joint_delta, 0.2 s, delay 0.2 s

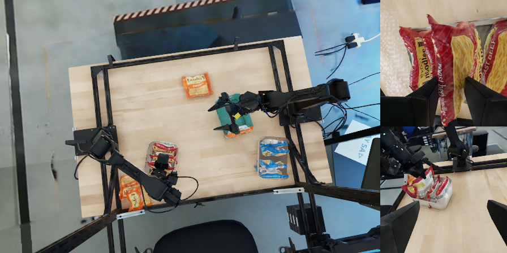R joints -2 71 47 2 -11 7, -18 -54 252, -16 91 -37, 98 10 -18, 79. L joints -44 110 90 -84 -20 -23, -174 199 135, 40 -8 -91, -83 39 -40, 26. Camera -209 74 1448, 15 -2 -99, -15 -99 0

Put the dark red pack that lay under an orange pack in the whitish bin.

R500500500500500500501 L488554519492485483474
